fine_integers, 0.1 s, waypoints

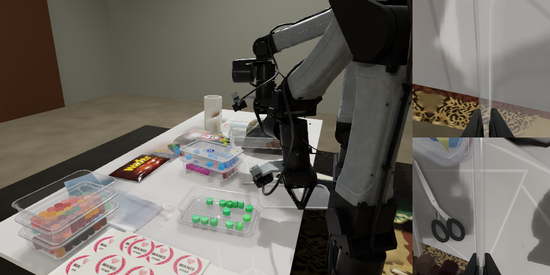R 251 -188 127, -9 25 -97, 25 -93 -26, 5. L 108 47 34, -17 1 -98, 27 -96 -5, 8. Camera 75 653 394, 38 -86 -33, -92 -40 0
25115,-18813,12667,-28564,-3876,821,515,10835,4700,3366,-30706,-4278,2694,812

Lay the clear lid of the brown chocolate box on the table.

25120,-18814,12677,-28599,-3855,684,252,11401,3961,3355,-30962,-4157,2679,356
